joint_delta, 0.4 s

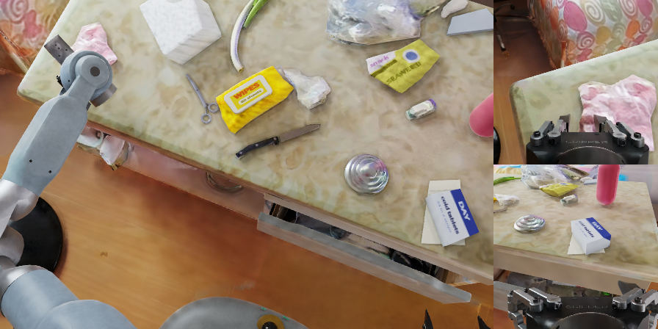R joints -112 78 71 136 18 -31 -38, 296 -324 87, 79 23 -57, 27 -96 -1, 104. L joints 29 -30 -4 -76 -113 15 -72, 517 675 35, 27 55 -79, 91 -40 4, 36. Camera 130 56 1120, 28 11 -95, 37 -93 0

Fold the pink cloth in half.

L488501524517497495516499
